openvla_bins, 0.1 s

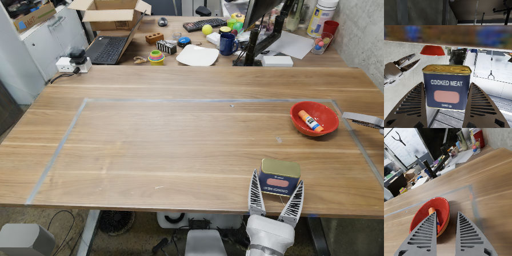R 528 -33 763, -33 -24 91, 88 28 39, 46. L 224 136 611, 33 -78 53, -93 -19 30, 105. Camera 632, -1 -68 -73

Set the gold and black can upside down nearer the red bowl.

129 129 128 127 128 128 99 128 134 135 129 129 127 135
